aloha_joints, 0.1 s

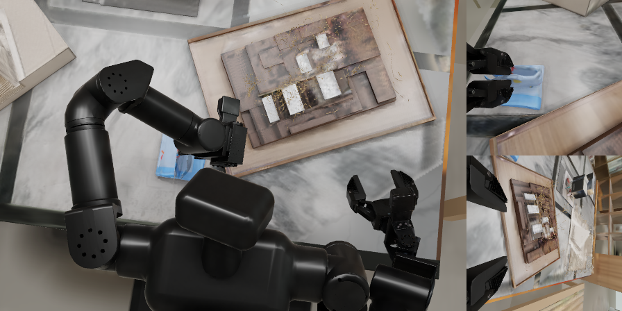R joints 58 -8 -48 -161 -30 46 31, 263 -326 256, 79 23 -57, 27 -96 -2, 82. L joints -93 18 -130 -117 165 -14 84, 271 135 103, 1 49 -87, -2 -87 -49, 9. Camera 18 -19 1703, 16 2 -99, 14 -99 0
[-1.620, 0.314, -2.278, -2.042, 2.875, -0.245, 1.466, 0.11, 1.012, -0.137, -0.833, -2.808, -0.527, 0.802, 0.537, 1.00]

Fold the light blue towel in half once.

[-1.624, 0.272, -2.294, -2.021, 2.903, -0.260, 1.457, 0.00, 1.012, -0.137, -0.833, -2.808, -0.527, 0.802, 0.537, 1.00]
